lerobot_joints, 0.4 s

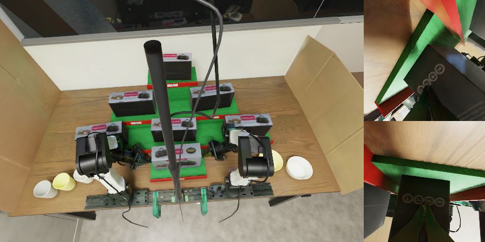R joints -3 83 32 -44 -48 74, 176 -137 61, -3 75 -66, -99 -11 -8, 0. L joints 11 94 33 -49 55 -10, 172 144 57, -4 -84 -54, 56 -47 68, 0. Camera -188 -26 972, 54 -1 -84, -6 -100 -3
{"right_j1.pos": -3.5, "right_j2.pos": 83.5, "right_j3.pos": 31.8, "right_j4.pos": -44.2, "right_j5.pos": -48.0, "right_j6.pos": 74.0, "right_grip.pos": 0, "left_j1.pos": 10.5, "left_j2.pos": 94.3, "left_j3.pos": 33.2, "left_j4.pos": -49.2, "left_j5.pos": 55.5, "left_j6.pos": -9.7, "left_grip.pos": 0}

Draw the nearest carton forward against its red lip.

{"right_j1.pos": 1.2, "right_j2.pos": 87.8, "right_j3.pos": 37.3, "right_j4.pos": -48.5, "right_j5.pos": -39.4, "right_j6.pos": 84.5, "right_grip.pos": 0, "left_j1.pos": 7.5, "left_j2.pos": 94.2, "left_j3.pos": 34.7, "left_j4.pos": -49.0, "left_j5.pos": 49.6, "left_j6.pos": 8.1, "left_grip.pos": 0}
